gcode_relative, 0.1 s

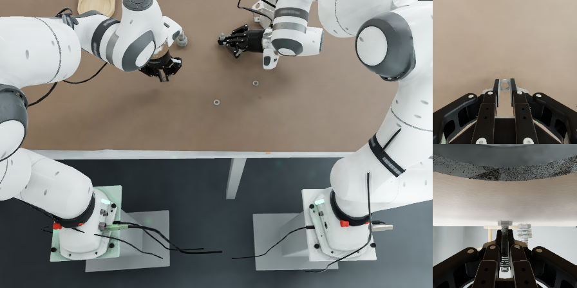R 558 -33 24, 33 85 -41, -93 36 -1, 10. L 385 156 58, 5 -4 -100, 7 -100 4, 18. Camera -219 6 985, 37 -2 -93, 0 -100 2

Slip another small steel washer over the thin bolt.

T1 G91 G1 X0.0 Y0.0 Z0.0 A0.0 B0.0 C0.0 S0.0
T2 G91 G1 X9.8 Y-10.2 Z2.3 A-0.5 B-0.5 C0.1 S0.5
